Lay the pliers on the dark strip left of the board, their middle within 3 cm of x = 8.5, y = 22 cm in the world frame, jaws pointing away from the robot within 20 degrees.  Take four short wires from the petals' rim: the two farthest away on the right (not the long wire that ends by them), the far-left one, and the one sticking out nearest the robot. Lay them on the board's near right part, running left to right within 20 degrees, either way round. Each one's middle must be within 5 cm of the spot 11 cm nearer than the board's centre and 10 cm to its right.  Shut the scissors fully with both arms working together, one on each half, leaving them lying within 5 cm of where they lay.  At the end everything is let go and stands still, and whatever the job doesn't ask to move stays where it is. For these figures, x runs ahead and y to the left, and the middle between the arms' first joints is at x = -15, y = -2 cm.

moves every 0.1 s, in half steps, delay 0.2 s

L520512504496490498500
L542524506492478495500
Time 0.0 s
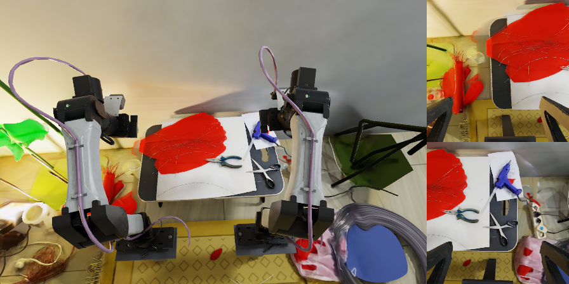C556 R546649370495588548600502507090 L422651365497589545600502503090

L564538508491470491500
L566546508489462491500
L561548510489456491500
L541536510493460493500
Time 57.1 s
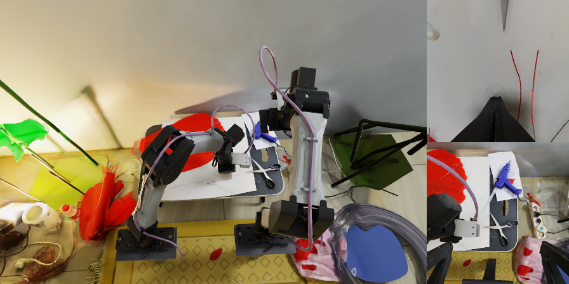C556 R546649370495588548600502507090 L511725366519598501503500400000

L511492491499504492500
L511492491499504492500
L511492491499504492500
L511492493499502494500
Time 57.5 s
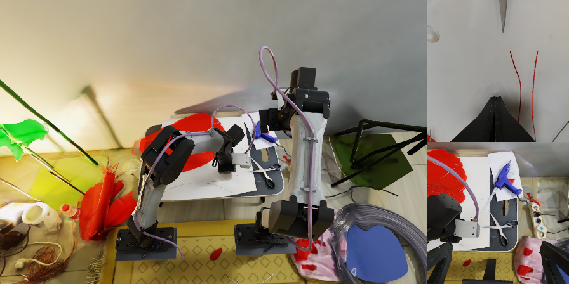C556 R546649370495588548600502507090 L511725366520598501502501400000

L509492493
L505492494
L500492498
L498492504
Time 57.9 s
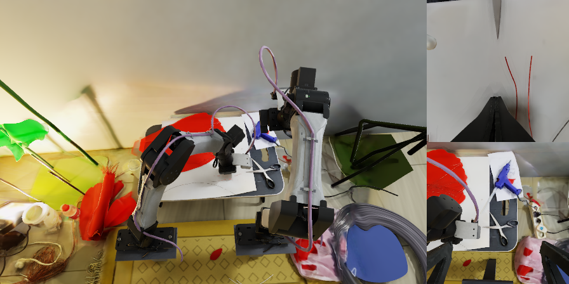C556 R546649370495588548600502507090 L513725364522597500500500400000

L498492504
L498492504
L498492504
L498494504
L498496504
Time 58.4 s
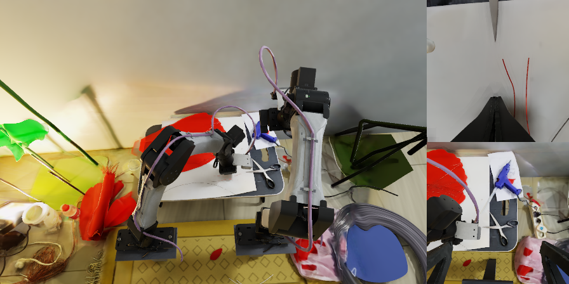C556 R546649370495588548600502507090 L513724364523597500500500400000

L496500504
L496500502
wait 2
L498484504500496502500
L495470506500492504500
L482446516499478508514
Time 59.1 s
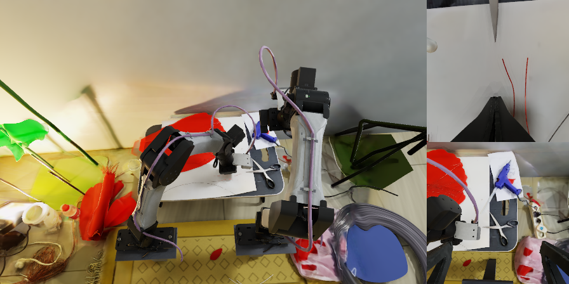C556 R546649370495588548600502507090 L512724364523597500500500400000

L471428530499464512513
L450432544497454516510
L429448550494450520500
L439476535494462518500
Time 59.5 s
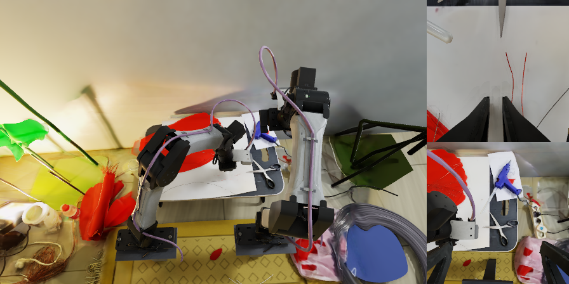C556 R546649370495588548600502507090 L509714368518598502515499401013

L433494530492462519500
L437502530492464517500
L451502530495470514500
L453516534497470514500
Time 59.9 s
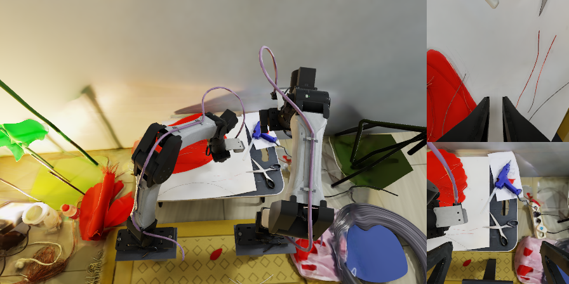C556 R546649370495588548600502507090 L500711373510599502533498406013

L459530526495472514500
L464536523495474514500
L468540523495476514500
L472538520495480512500
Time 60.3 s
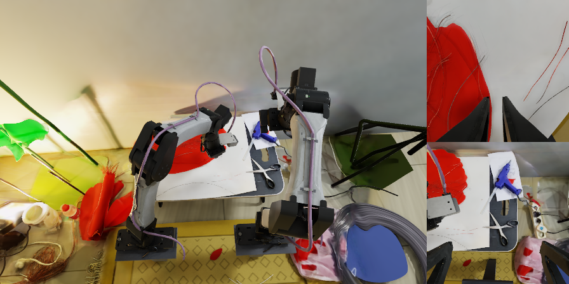C556 R546649370495588548600502507090 L494711377507600503544499410013

L480536516495484512500
L487536513495484510500
L489538511495484510500
L489540511495484510500
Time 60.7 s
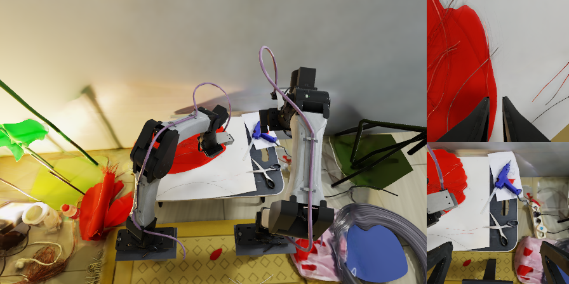C556 R546649370495588548600502507090 L492714378503600502551500414013

L489540511495484510500
L489536513497486510500
L491530511497488508500
L493524511497492506500
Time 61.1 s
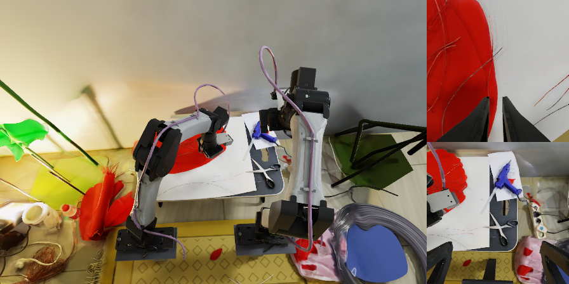C556 R546649370495588548600502507090 L491717378500600500556500417013

L495522512498494504500
L495522512498496504500
L493524509498496504500
L493520505498496504500
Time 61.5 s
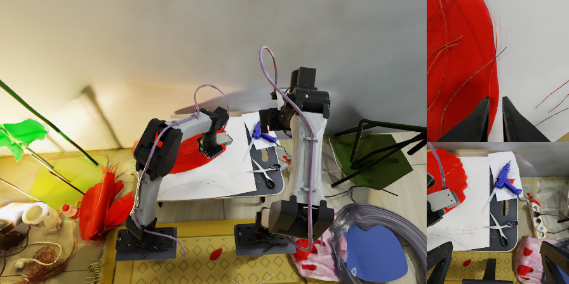C556 R546649370495588548600502507090 L491717379500600500557500418013

L498512504
L502502504
L502500504
hold
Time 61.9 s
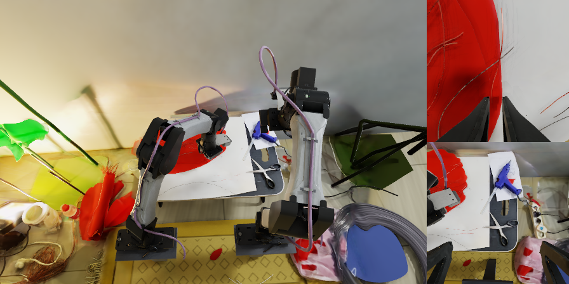C556 R546649370495588548600502507090 L490720379498600499559500419013

hold
hold
hold
hold
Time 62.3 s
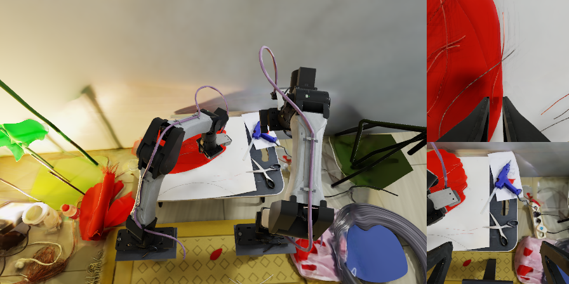C556 R546649370495588548600502507090 L490720380498600499558500419013

L502502502500510500500
L504504502500518502500
L505506507500526500500
L505510507500530500500
L504512504500526500500
L504512502500518500500
L504512502500512500500
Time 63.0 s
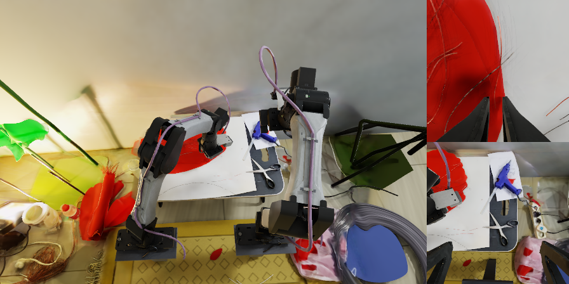C556 R546649370495588548600502507090 L490721381498600499550500414013

L502510500500508500500
L502510500500506500500
L502510498
L500514498
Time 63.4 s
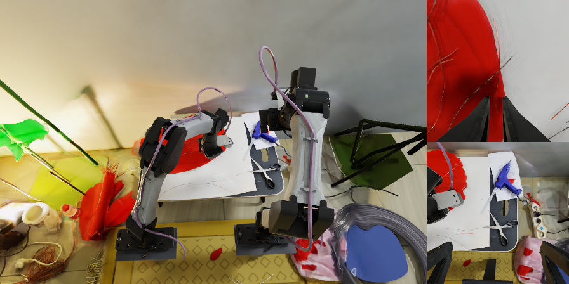C556 R546649370495588548600502507090 L491722381498600500548501412013

L498516496
L499518494498506502500
L497516492498506502500
L497516492498506502500
